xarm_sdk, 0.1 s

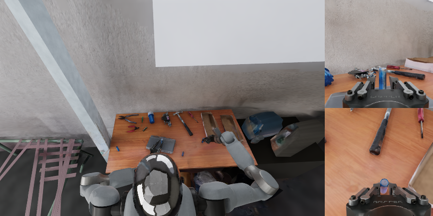R 541 -396 56, 46 33 -82, 59 -81 0, 18. L 520 -21 85, 84 -54 1, -54 -84 0, 30. Camera -115 -11 1256, 66 -3 -75, -5 -100 -1
right.set_servo_cartesian([541.4, -395.6, 56.1, -179.9, -34.4, 35.9])
right.set_gripper_position(146)
left.set_servo_cartesian([520.0, -21.2, 85.2, -25.5, -89.6, 172.8])
left.set_gripper_position(254)

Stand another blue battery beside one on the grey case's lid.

right.set_servo_cartesian([540.4, -368.5, 95.9, -179.8, -35.0, 39.1])
right.set_gripper_position(0)
left.set_servo_cartesian([494.2, 14.7, 86.4, -177.2, -87.3, -34.9])
left.set_gripper_position(255)
